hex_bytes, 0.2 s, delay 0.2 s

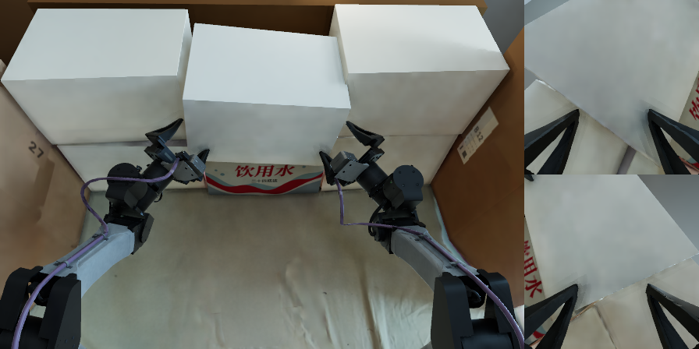R 180 643 482, -59 -9 80, 51 -81 28, 90. L -148 638 482, 57 -10 82, 53 81 -27, 90. Camera 941, 1 85 52, 100 -2 0

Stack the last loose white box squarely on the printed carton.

8077D88496C57CF76300080582084B9307F98B0000
